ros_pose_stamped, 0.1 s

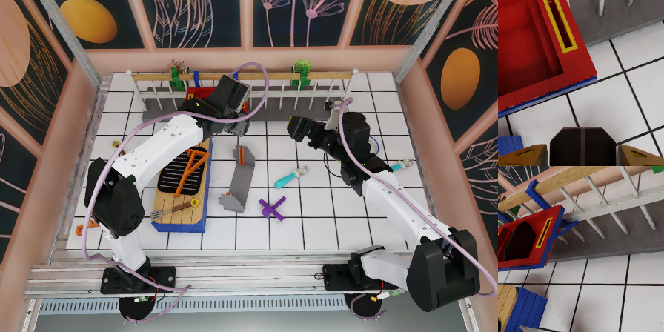R 360 -160 223, 80 47 -38, 22 -81 -55, 93. L 398 32 204, 60 -22 -77, -37 -93 -2, 31. Camera -164 1 945, 48 0 -88, -1 -100 0
right_pose: {position: {x: 0.3598, y: -0.1596, z: 0.2234}, orientation: {x: -0.829, y: 0.041, z: -0.466, w: 0.306}}
right_gripper: {position: 0.0929}
left_pose: {position: {x: 0.3982, y: 0.0320, z: 0.2035}, orientation: {x: 0.924, y: -0.180, z: 0.334, w: 0.054}}
left_gripper: {position: 0.0309}

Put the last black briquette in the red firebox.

right_pose: {position: {x: 0.3597, y: -0.1596, z: 0.2231}, orientation: {x: -0.829, y: 0.041, z: -0.466, w: 0.306}}
left_pose: {position: {x: 0.4413, y: 0.0284, z: 0.2319}, orientation: {x: 0.892, y: -0.221, z: 0.387, w: 0.072}}
left_gripper: {position: 0.0178}
